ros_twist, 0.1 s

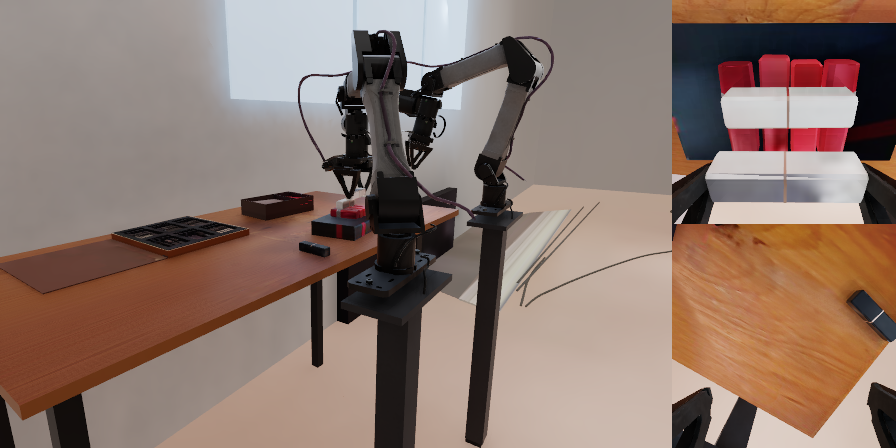R 246 -298 151, 20 13 -97, 52 -85 -1, 89. L 271 -8 104, 0 0 -100, 10 -100 0, 79. Camera -290 914 287, 54 -80 -24, -83 -56 0

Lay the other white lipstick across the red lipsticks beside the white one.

right_twist: {linear: {x: 0.000, y: 0.000, z: 0.000}, angular: {x: 0.00, y: 0.00, z: 0.00}}
right_gripper: {position: 0.090}
left_twist: {linear: {x: 0.006, y: 0.001, z: -0.046}, angular: {x: 0.00, y: 0.00, z: 0.00}}
left_gripper: {position: 0.072}
